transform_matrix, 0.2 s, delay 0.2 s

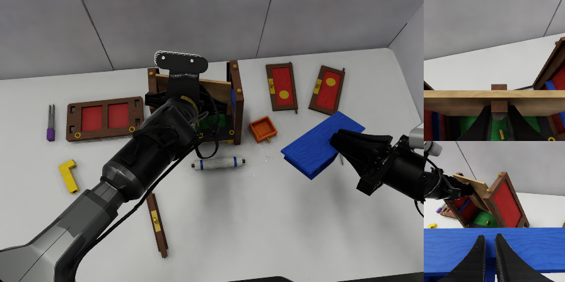R 321 -213 308, 69 63 -35, 51 -77 -39, 8. L 479 12 213, 68 -16 -71, -22 -98 0, 12. Camera 156 6 760, 37 -4 -93, -9 -100 1
right matrix: 0.514 0.507 0.692 0.321 -0.090 -0.770 0.631 -0.213 0.853 -0.387 -0.350 0.308; gripper: 0.008
left matrix: 0.696 -0.221 0.684 0.479 -0.157 -0.975 -0.155 0.012 0.701 0.001 -0.713 0.213; gripper: 0.012

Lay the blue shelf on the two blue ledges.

right matrix: 0.515 0.508 0.690 0.321 -0.090 -0.769 0.633 -0.213 0.852 -0.388 -0.350 0.308; gripper: 0.000
left matrix: 0.674 -0.151 0.723 0.487 -0.102 -0.988 -0.112 0.011 0.732 0.002 -0.681 0.205; gripper: 0.000
